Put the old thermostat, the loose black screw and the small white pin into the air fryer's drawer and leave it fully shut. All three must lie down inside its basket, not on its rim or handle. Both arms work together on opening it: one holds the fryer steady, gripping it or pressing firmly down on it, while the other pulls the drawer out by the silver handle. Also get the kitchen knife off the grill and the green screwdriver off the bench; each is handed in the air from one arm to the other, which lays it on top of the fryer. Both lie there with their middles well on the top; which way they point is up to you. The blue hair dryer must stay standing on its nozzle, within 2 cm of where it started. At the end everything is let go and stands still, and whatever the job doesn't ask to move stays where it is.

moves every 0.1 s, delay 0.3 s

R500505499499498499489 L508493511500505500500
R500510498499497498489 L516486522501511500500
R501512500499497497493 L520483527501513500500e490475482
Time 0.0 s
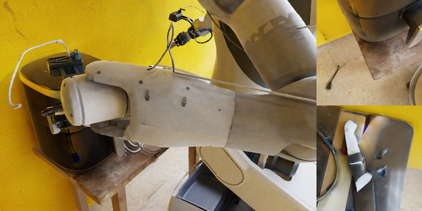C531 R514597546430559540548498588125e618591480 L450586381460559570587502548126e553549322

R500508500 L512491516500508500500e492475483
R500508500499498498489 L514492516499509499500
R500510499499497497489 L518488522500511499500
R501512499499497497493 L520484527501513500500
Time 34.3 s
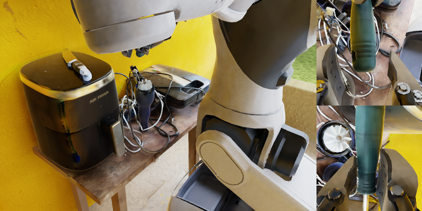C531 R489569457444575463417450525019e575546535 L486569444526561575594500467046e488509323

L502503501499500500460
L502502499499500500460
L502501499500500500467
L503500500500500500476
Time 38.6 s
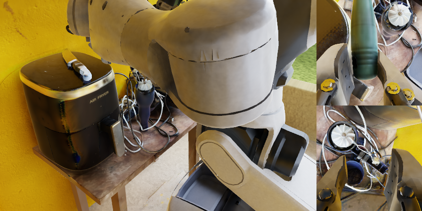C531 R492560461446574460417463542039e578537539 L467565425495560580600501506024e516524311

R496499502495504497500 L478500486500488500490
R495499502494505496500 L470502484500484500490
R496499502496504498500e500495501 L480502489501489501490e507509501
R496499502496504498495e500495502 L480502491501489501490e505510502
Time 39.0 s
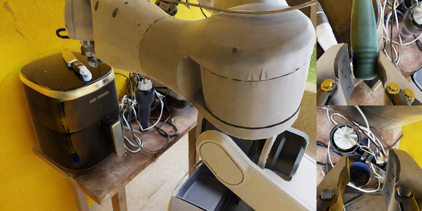C531 R491560462447574458419469549034e578537539 L457565418479558578597501525024e523527310

R496500504495506496495 L472503489501484500490
R494500504494507495495 L467504486501482500490
R495499503494506496500 L470505487501483501490
R497499502496504498500 L481502493501490501490
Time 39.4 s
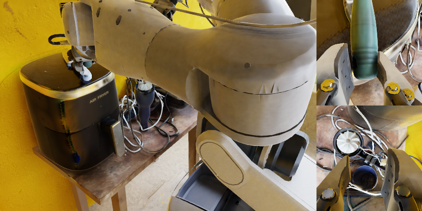C531 R489560463447573456421477557030e579537539 L446566413463557573589501545024e524530311

R497499501497503498500 L490508499501493500490
R497500502497503498500 L490513500501492500490
R497499502497503498500 L494515500500494500490
R498499500498502499500 L495512500500495500490
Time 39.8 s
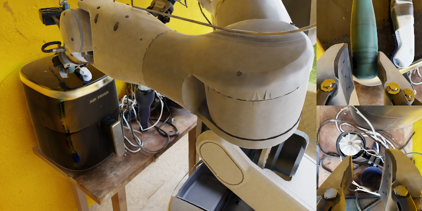C531 R488559463448573455424484563028e579538539 L437568409449556565579500561024e523531311

R498499501498502499500 L496509500500496500490
R498500500 L496507501500497500490
R498499500 L497504501
R497499501498503499495e500496501 L499503501
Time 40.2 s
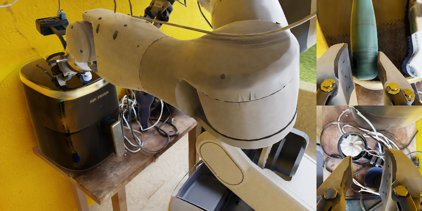C531 R488560464448572454426488566028e578538539 L434574409444556561573500568024e521531312

R497499501496504498495e500496501 L499503500
R497500503496504497500 L499504500
R497501503498503498500 L499503500
R497500503497504497500 L500501501500500501516
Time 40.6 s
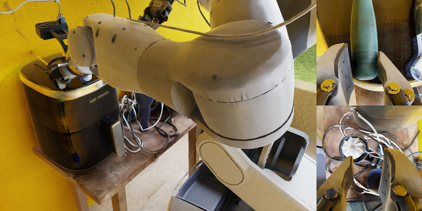C531 R487559464448571453428491568023e578538539 L434575409443556560573499569024e521531312

R496500502494506496500 L499499501500500501516
R496500502496504497500 L500499501500500501513
hold
hold
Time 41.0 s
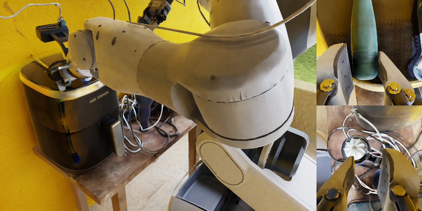C531 R486559465448571453432499573023e578538539 L434576409443556560572500569037e521531312

hold
hold
hold
hold
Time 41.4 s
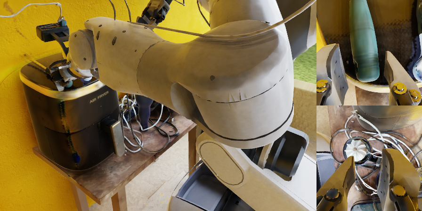C531 R484559465448571453433500574022e575538538 L435576409443556560573500569040e525532311

R489502491500502500494 L509493489500500500508
R477504482500503500494 L517487479500499500508
R476506479500503500500 L518486475500498500505
R475507481500504500494 L517497474500498500510
R474508481500504500494 L517507470500497500510
R475507481500503500500 L516512470500496500506e547507509
R475507481500503500500e476506478 L518518477500495500506e545512513
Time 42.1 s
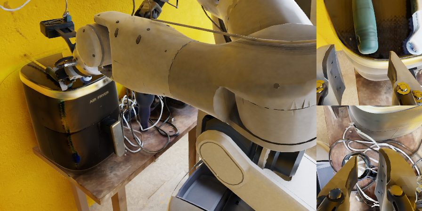C531 R474561457445571455437500578014e567538532 L442573399441555560571500570052e539533312

R473507480501504500500e476506476 L521523484501495500505
R476507480500504499500 L522523488501496500500
R476509481500504499489 L523527493501496499500e534509517
R474511482500504500489 L524530500501497499500e532515521
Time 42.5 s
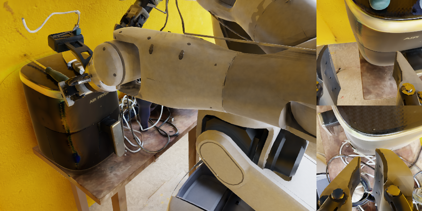C531 R465563449443570458441500581012e558539525 L448579391437554556567501574059e554535315

R476511482500503500500 L521527505502496499500
R482520487 L520528508501496499505
R487529491501502499500 L520530510501497499505
R490533493 L521530511501497498500e519512519
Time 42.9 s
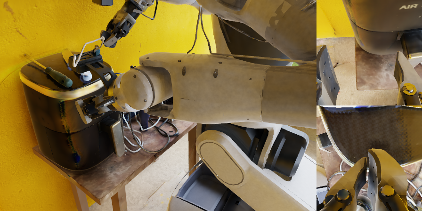C531 R455566442441570461445500583000e551540516 L456589390434553553564502577059e566537322

R495522495e499514490 L519529514501497499509e518515521
R499513499e502511495 L516526519502497499509
R500507499 L514525518502498499506
R499504499 L509516512
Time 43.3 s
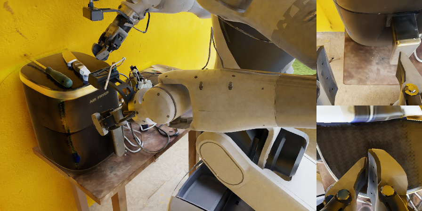C531 R450576439441571463446499584000e548543511 L464601394432553550560502580066e572541327

R500504500 L508514509500499499508
R500504500 L507513509500499500508
R500504500 L508513510501499499505
R500503501 L506511507e505506509
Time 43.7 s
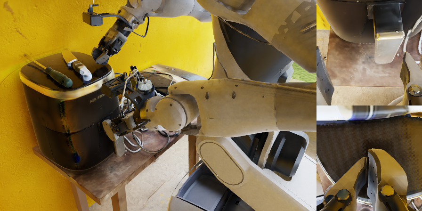C531 R450577438441571462446500584000e548545510 L468608399431553549558501581075e575545332

R500503500 L505509505e505505508
R500503500 L504507504
R500502500 L503506503
R501502500 L502505503
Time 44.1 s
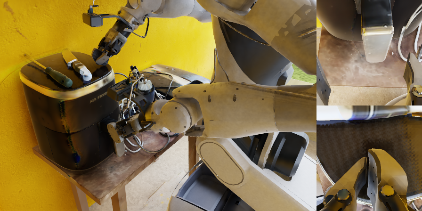C531 R450578438441571462446500584000e548545510 L470612403431553549558500582079e576547334

R501503500 L502505502500499500500
R501503500 L502505502
R501503501 L503505503
R501503501 L502504502
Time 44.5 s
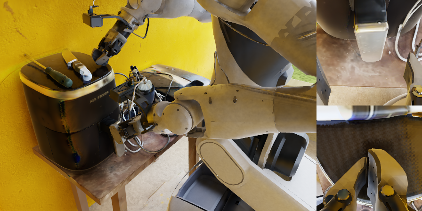C531 R450578438440571462446500584000e548545510 L471614404430553548557500582079e576548336

R501503501 L501502500
R501503501
R501503501
R501503501
